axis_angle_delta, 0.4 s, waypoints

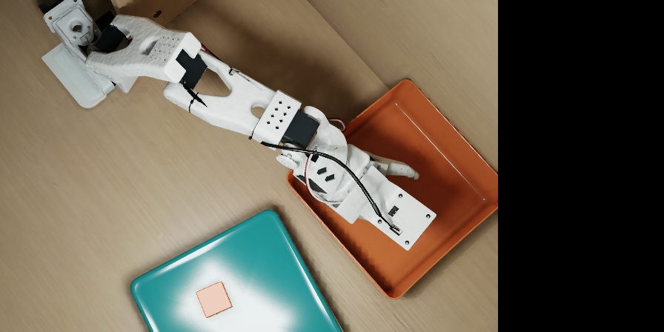R 364 140 62, 72 24 -65, 14 -97 -20, 54. Camera 354 -59 806, -17 14 -98, 64 76 0

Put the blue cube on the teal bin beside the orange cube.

position: 0.1 0.2 -3.0; rotation: -0.23 0.97 0.05 1.9; gripper: 5.4
